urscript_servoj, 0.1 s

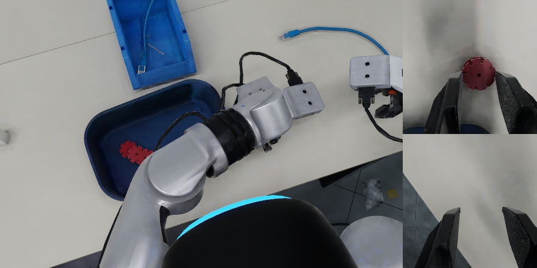R joints -74 -103 90 2 33 19 61, 213 -339 70, 3 9 -100, 89 -45 -1, 41. L joints -99 -17 -78 50 -48 63 -36, 236 -154 32, -1 -25 -97, -100 -1 1, 30. Camera 75 26 693, 28 -10 -96, -32 -95 0
servoj([-1.2938, -1.7916, 1.5716, 0.0272, 0.5705, 0.3258, 1.0693]) # right
rq_move(130) # right
servoj([-1.7255, -0.2920, -1.3564, 0.8649, -0.8461, 1.1060, -0.6317]) # left
rq_move(163) # left

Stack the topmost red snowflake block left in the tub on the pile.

rq_move(132) # right
servoj([-1.7208, -0.2897, -1.3624, 0.8621, -0.8452, 1.1049, -0.6341]) # left
rq_move(177) # left
